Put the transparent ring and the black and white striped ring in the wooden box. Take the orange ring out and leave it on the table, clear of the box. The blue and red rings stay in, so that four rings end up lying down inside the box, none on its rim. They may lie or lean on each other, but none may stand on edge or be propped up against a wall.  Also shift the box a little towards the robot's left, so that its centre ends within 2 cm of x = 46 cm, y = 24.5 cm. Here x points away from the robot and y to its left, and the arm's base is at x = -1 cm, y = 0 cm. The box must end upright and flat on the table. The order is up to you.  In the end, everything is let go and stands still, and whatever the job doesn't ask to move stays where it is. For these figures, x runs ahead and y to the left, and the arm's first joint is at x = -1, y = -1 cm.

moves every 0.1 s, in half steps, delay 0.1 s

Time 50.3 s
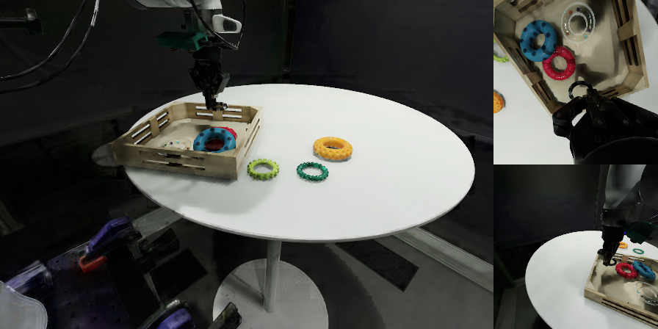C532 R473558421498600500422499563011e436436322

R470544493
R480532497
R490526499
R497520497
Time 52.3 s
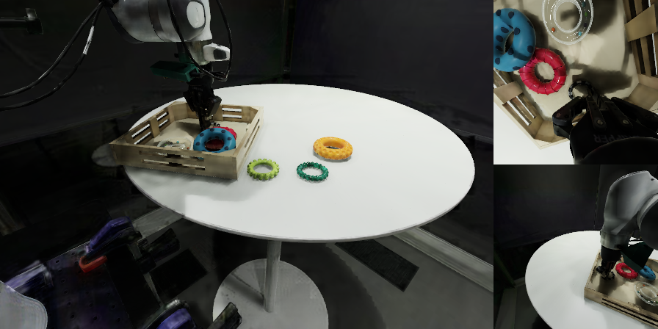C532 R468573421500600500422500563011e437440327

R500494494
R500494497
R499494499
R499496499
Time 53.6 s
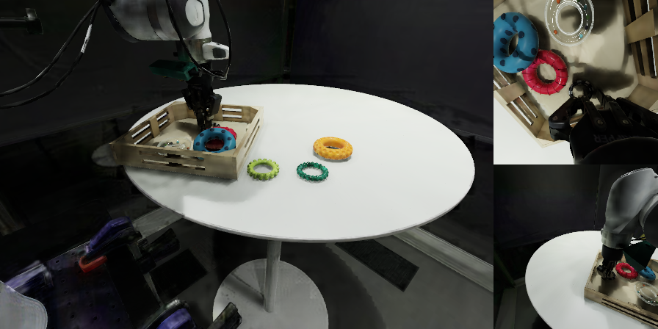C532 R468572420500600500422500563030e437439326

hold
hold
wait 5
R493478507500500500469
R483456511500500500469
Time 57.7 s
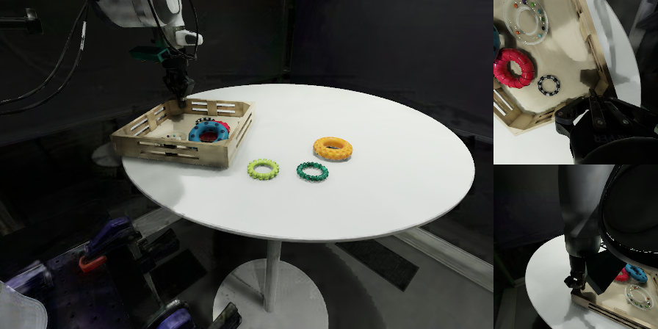C532 R447566446501600500422501563000e432447338

R501496499
R501496499
R501496499
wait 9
R499500496
R499500496
R499500496
R506492480
R511484466
R511454458
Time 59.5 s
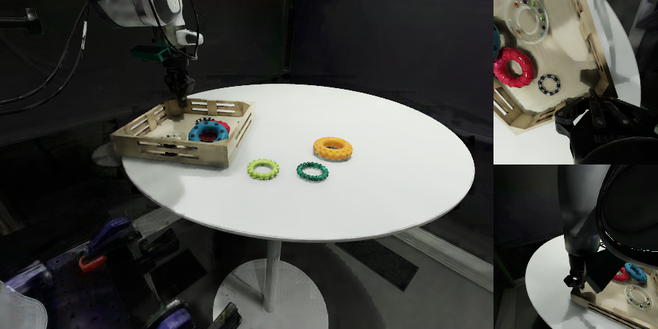C532 R448566446501600500422501563001e432447338

R510430453
R505394455
R503372458
R500378460500496503540
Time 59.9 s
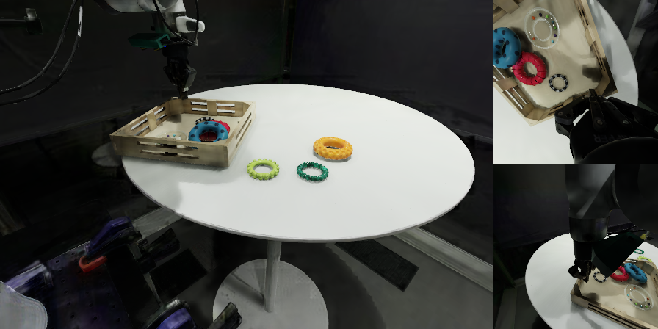C532 R450556442501600500423501564000e431442333

R498392465500494503540
R497436472500494503540
R497474480500494503540
R496502487499496504540
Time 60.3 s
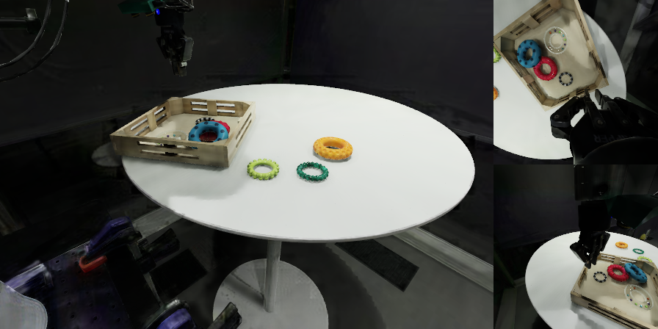C532 R451539439502600500423501564026e429437325

R496514490499496504540
R496514490499496504540
R496512493499496504540
R497508497500496503532
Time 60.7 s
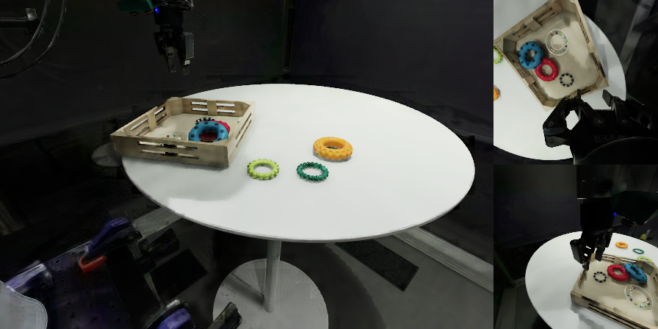C532 R451539438501600500423501563061e429436324

R500504500501498501523
R500502503501498501514
R500500503503500500505
hold
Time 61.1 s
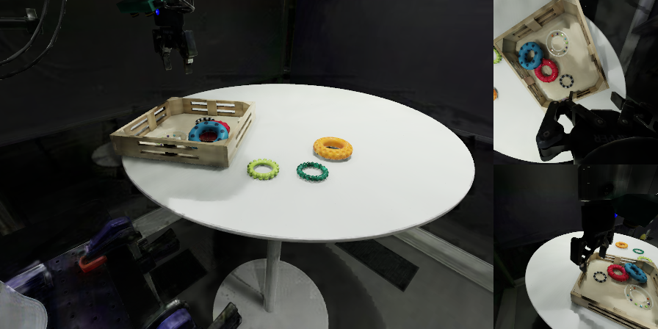C532 R450540437500600499422500562088e429436324

hold
hold
hold
hold
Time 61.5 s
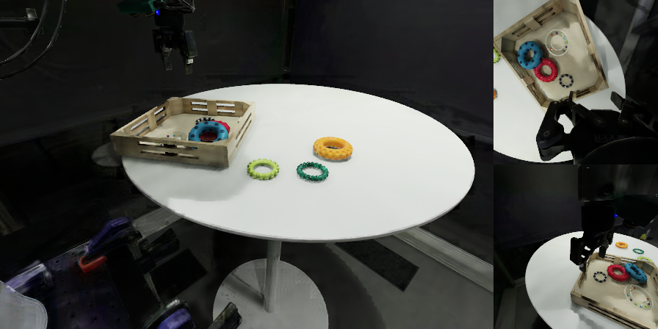C532 R450540437500600500422500562088e429436324

hold
hold
hold
hold
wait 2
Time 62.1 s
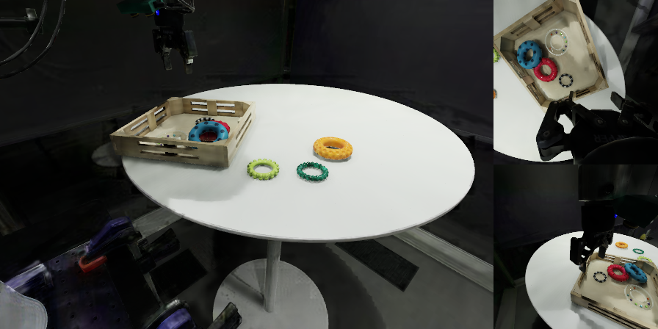C532 R450540438500600500422500562088e429436324

hold
hold
hold
hold
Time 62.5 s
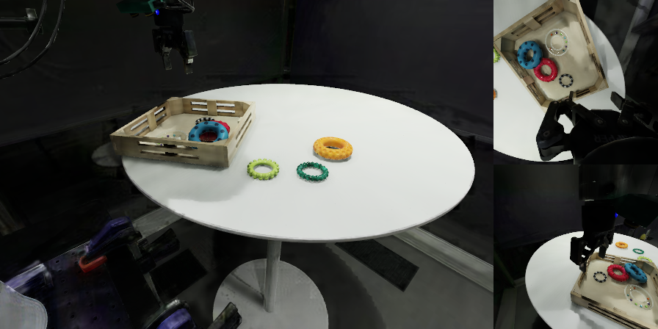C532 R450540437500600500422500562088e429436323

hold
hold
hold
hold
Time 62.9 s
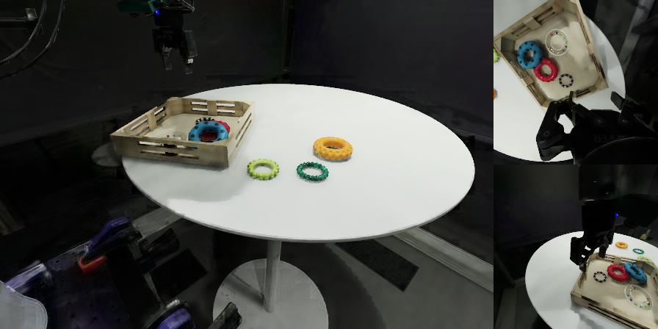C532 R450540437500600500422500562088e429436323

done
